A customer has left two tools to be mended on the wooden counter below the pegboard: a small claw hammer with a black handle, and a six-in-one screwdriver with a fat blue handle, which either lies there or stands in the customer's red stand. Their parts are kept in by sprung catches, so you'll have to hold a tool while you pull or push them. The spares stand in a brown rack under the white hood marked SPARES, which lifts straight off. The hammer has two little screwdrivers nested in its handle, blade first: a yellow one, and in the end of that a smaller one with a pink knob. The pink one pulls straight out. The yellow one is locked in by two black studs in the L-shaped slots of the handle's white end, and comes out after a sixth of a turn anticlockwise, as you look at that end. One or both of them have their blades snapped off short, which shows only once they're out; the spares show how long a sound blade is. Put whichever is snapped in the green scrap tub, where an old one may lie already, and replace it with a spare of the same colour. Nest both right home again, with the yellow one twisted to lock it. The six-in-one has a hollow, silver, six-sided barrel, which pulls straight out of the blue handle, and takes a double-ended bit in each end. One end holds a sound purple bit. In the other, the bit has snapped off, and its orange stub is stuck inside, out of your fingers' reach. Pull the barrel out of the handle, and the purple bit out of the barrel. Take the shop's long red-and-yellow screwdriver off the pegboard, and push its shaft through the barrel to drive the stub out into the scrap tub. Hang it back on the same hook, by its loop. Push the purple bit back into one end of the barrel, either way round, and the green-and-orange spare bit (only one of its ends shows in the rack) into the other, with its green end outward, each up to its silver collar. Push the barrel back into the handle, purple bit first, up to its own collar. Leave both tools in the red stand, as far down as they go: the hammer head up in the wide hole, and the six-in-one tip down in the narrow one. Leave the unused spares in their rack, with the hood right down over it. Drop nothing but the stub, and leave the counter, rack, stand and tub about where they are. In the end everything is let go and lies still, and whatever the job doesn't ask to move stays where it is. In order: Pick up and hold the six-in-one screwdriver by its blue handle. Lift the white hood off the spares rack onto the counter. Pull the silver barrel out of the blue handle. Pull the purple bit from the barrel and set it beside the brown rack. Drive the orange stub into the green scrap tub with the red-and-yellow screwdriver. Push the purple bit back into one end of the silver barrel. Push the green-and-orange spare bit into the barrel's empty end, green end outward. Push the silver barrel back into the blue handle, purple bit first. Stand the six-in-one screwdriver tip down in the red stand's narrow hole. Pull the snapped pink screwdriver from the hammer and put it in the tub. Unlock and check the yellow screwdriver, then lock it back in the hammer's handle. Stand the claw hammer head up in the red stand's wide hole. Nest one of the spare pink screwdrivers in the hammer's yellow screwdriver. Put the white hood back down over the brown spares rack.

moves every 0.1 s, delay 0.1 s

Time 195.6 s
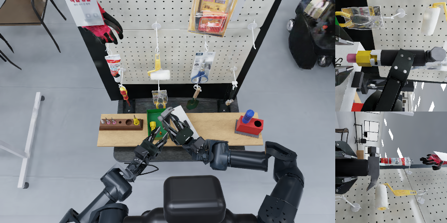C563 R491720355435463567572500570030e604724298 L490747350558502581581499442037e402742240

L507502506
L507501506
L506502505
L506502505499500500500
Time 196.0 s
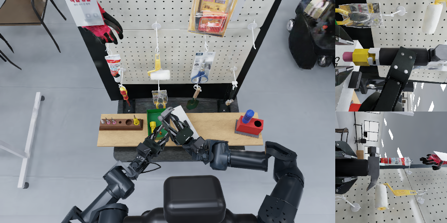C563 R491720355435463567572500569030e604724298 L492748352558502581581499442037e405744242

L506502505
L506500505
L504501503
L501501502500500500463
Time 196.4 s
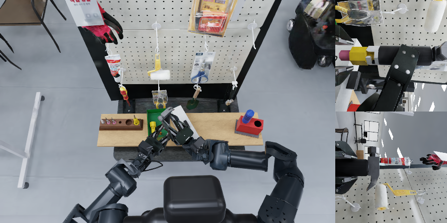C563 R491720355435463567572500569030e604724298 L494748354558503581581498442037e406745244

L500501501500500500463
L500501500500500500477
L500501500500500500483
L500501500500500500483
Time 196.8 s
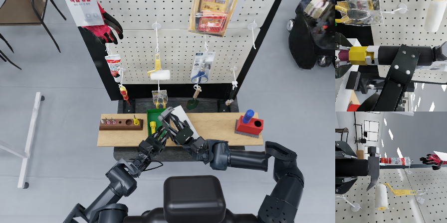C563 R491720355435463567572500569030e605723298 L494748355558503581581498442018e407746244

L500501500500500500483
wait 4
R500494500 L501505500
R500488501 L501510500
R500483500 L500518499
R500484500 L500520499
R500489500 L500517499
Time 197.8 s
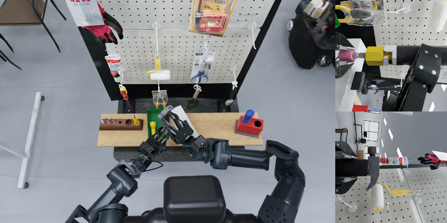C563 R491716355435463567572500570030e605722299 L494752355558502581581499442018e408746243

R501494501 L501512499
R501498501 L501510499
L501509499
L500508499
